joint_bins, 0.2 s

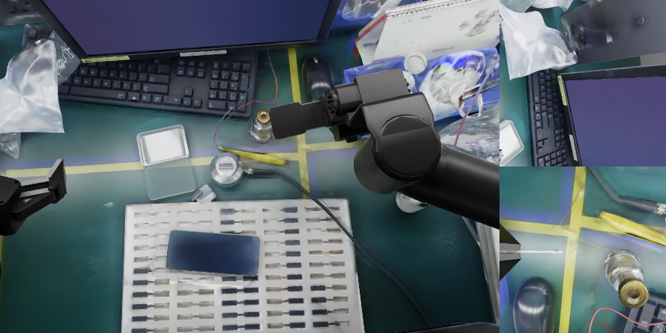R joints -36 -33 67 -108 50 57 82, 415 -131 76, 18 -1 -98, 98 12 18, 3. L joints 25 19 31 -152 15 70 -30, 357 334 238, 79 -20 -58, -26 -97 -2, 107. Camera 158 47 848, 24 -2 -97, -9 -100 0

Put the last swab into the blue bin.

149 93 112 102 122 118 98 0 128 128 128 128 128 128 128 255
